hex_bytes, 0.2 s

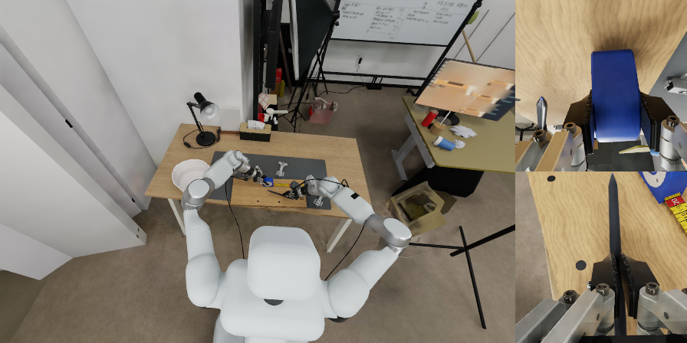R 176 1104 694, -66 71 26, 37 1 93, 8. L 84 1107 788, 71 70 0, 1 -1 100, 30. Camera 1162, 2 79 62, 100 -2 0

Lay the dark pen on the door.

77480188F81C8037DFFFF800800800800800800FFF
